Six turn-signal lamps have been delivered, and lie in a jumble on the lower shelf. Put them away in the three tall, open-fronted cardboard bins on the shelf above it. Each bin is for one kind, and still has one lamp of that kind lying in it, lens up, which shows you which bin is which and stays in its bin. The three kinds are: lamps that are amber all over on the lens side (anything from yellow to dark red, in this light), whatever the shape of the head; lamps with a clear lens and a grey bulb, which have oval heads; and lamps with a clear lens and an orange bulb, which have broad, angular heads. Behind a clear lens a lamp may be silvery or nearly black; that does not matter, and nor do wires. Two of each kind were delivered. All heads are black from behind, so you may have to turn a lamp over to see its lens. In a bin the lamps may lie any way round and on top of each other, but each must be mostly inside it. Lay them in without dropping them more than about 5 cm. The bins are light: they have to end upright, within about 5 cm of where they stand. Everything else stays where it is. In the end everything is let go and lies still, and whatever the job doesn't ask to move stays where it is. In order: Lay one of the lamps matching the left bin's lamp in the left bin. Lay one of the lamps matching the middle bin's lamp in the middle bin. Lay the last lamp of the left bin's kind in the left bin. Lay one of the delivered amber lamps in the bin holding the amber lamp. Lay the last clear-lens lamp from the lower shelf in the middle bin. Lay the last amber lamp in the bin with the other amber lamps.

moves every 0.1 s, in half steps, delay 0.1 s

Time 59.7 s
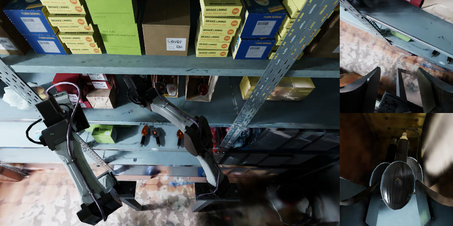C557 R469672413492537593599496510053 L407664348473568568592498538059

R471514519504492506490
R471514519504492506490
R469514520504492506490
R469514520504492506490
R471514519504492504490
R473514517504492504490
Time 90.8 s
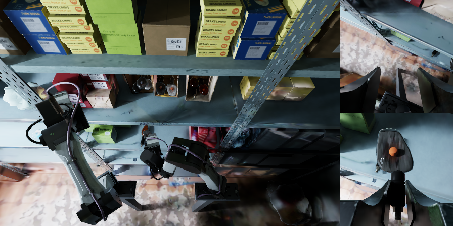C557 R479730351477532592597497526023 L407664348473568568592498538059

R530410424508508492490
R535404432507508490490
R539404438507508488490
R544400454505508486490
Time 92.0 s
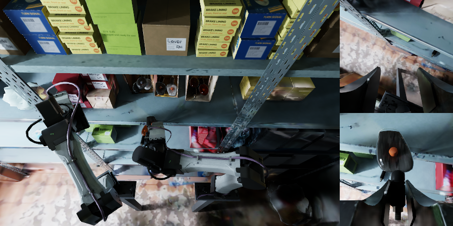C557 R491676348495530595600499506023 L407664348473568568592498538059

R537478606471528481490
R526496613471522481490
R522504617473518483490
R506502630481508489490
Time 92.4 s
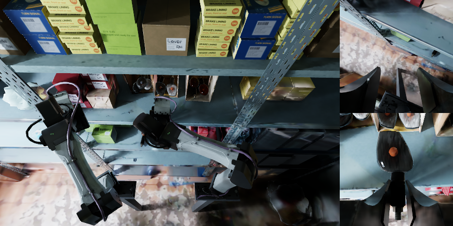C557 R498669368512539591599498488023 L407664348473568568592498538059

R491498641490500495490
R478496651498494500490
R464490666506490506490
R466496660504488506490
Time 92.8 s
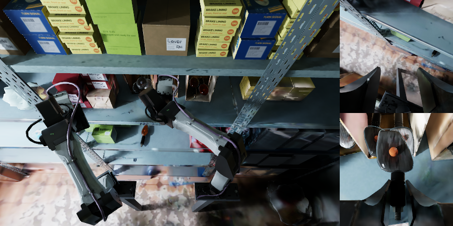C557 R500667393516542589599497483023 L407664348473568568592498538059

R470502652500488504490
R482530617486492501490
R490556589474494497490
R493568554476496495490
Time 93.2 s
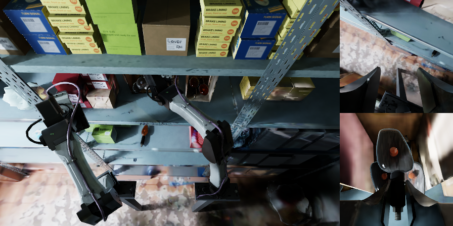C557 R500667410515544589599500483023 L407664348473568568592498538059

R496574534480500495490
R495560518486500495490
R491544516490500499490
R493534516492500500490
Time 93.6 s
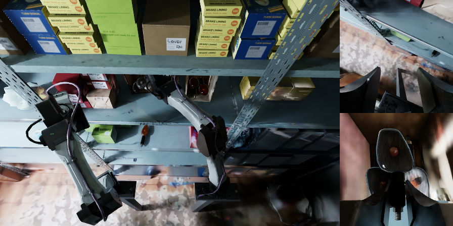C557 R500673412516549586599496484023 L407664348473568568592498538059

R491530516494500500490
R491528518
R493528518
R493528518
R493528518
R491528518
R491528518
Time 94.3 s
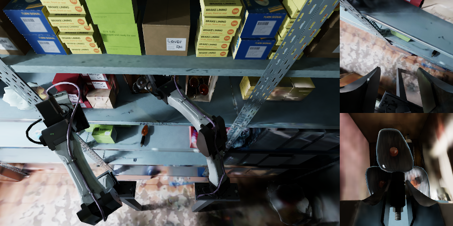C557 R500673412516549585599496484023 L407664348473568568592498538059

R493526514
R497520512
R497518510
R495518510
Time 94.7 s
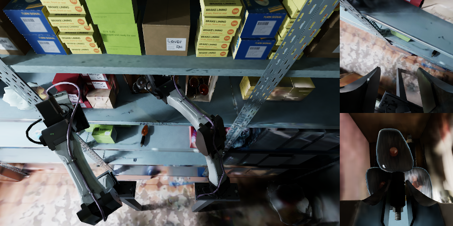C557 R500674413516550585599496484023 L407664348473568568592498538059

R497518510
R497518510
R497518510
R495518510
R497518510
R495516510
R494514508
R494514508
R496516508
R496516508
R496516508
R495520510
R493524510
R493522510496500500514
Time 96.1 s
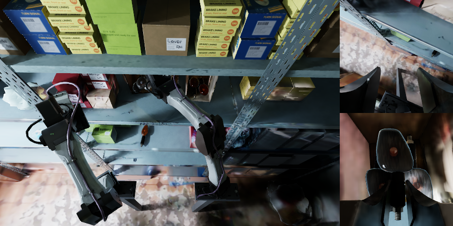C557 R500674414516550585599496483023 L407664348473568568592498538059

R492522508496498498513
R492522506496498498512
R492528504494498498500
R492528504494498498500
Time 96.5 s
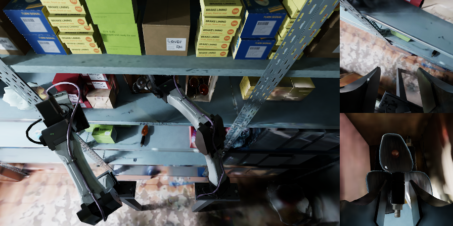C557 R500674414517549585598497483035 L407664348473568568592498538059

R492528504494498498500
R492528502494498498500
R492528502494498498500
R492518494494498498500
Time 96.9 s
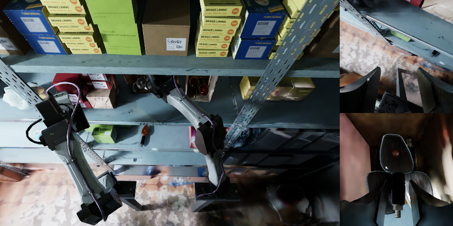C557 R500674414517549585598497483035 L407664348473568568592498538059

R491510488494498498500
R491504476494498498500
R492496466494498496500
R493482444494498496500
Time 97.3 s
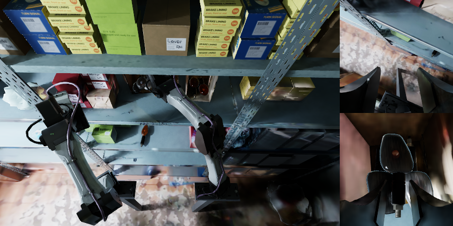C557 R500674414517550585598498482035 L407664348473568568592498538059

R492470420494498496500
R488462382494496496500
R491456358
R492468344502500496500
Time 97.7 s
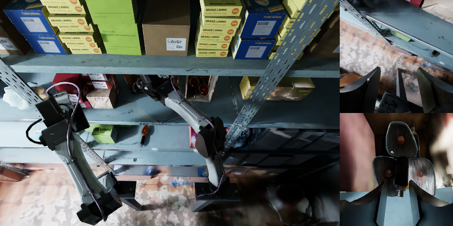C557 R494670399513552584599497486035 L407664348473568568592498538059

R492482344504500496500
R492510348506500496500
R493526354508500496500
R493540362512500497500
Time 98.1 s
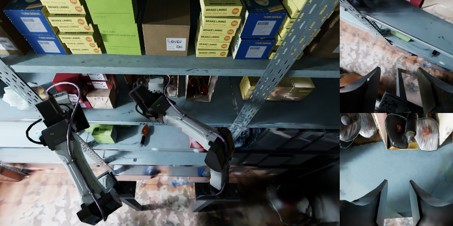C557 R488672378508551585600498492035 L407664348473568568592498538059

R492542370516498499500
R490554388518500501500
R485560407522500505500
R481578439524504509506
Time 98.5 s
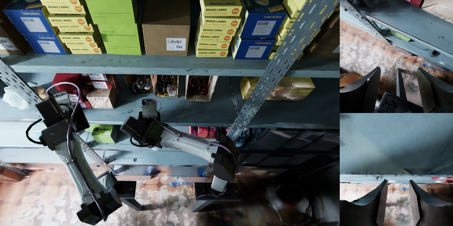C557 R483684357504549587600494498035 L407664348473568568592498538059

R480592463524506509506
R475606489523510511506
R470624503522510507500
R471634513520510505500
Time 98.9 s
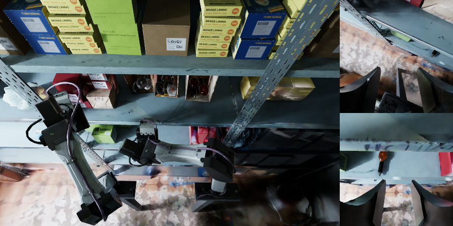C557 R478705352505542590600496496042 L407664348473568568592498538059

R471632517518510505500
R467624526518510507500
R467622530518508507500
R470622538516508505500
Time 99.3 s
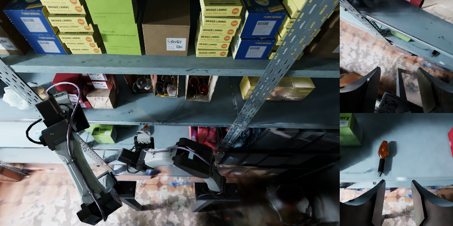C557 R473726354507539592600497494042 L407664348473568568592498538059

R468618544514508503500
R461606562510510501500
R452592578506510502500
R456574580504508502500
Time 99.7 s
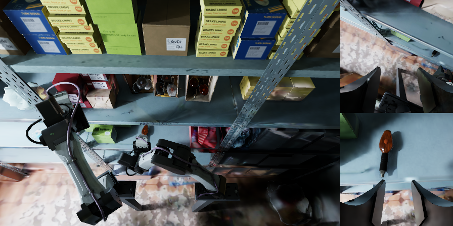C557 R466748362510538592599498490042 L407664348473568568592498538059

R468568572498504498500
R483560553496500494500
R488552541494496492500
R497536520496496490500
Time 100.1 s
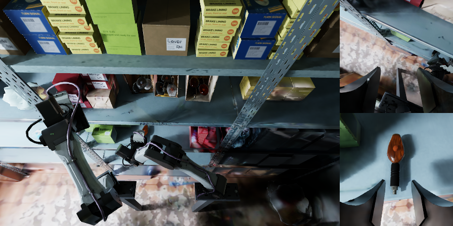C557 R461757373513539591599501486042 L407664348473568568592498538059

R500522506498496490500
R502512498500496492500
R504510498500496492500
R506510496500498492500
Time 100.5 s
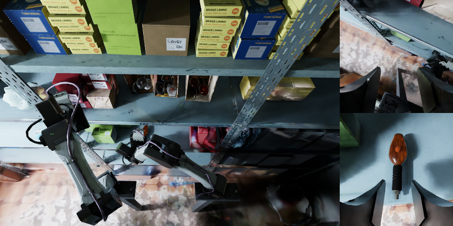C557 R461758374512539591599500487042 L407664348473568568592498538059

R508512496500498492500
R508512496500498492500
R508512496500498492500
R508512496500498492500
R508512496500498492500
R508512496500498492500
R508512496500498492500
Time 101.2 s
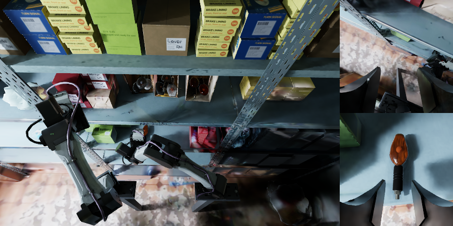C557 R461758374512539591599500488042 L407664348473568568592498538059

R508510496500500494500
R506504498
R506502498
R506500498
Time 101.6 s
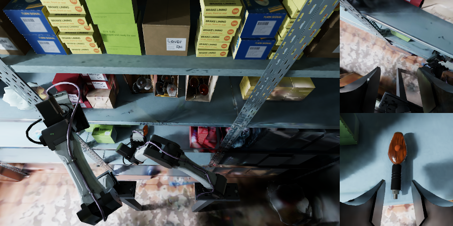C557 R461760374512539591599498488042 L407664348473568568592498538059

R504500498
R504500498
R506500498
R506500500
R506500500
R506500498
R504500498
R504500498
R504500498
R503522512
R499542524498502496500
R500562536
R506570544
R506556538
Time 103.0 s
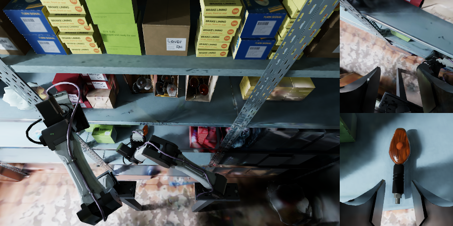C557 R461768378513540591599496487042 L407664348473568568592498538059

R500540532
R493514518
R489498511
R492494506502498504460
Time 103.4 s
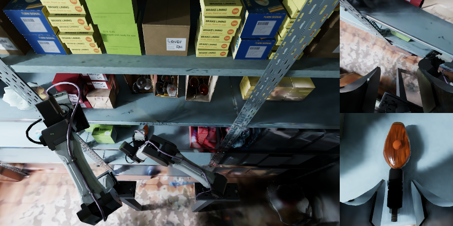C557 R462774381514540590599495487033 L407664348473568568592498538059

R494494506502500504460
R496496504500500504476
R498496504502500502478
R498496504502500502478
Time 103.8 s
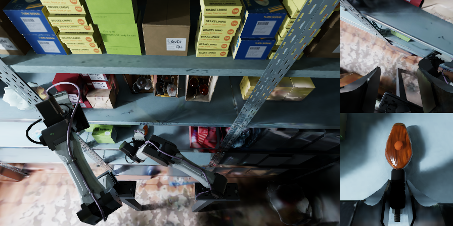C557 R461774381513540591599495488023 L407664348473568568592498538059

R498496504502500502478
R500496504
R500496504
R502478504
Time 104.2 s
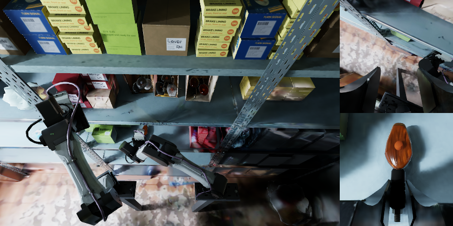C557 R461774381512540591599496489023 L407664348473568568592498538059

R502462502
R502438500
R502416500
R498398500
R490382504504502506490
R488398507504502506490
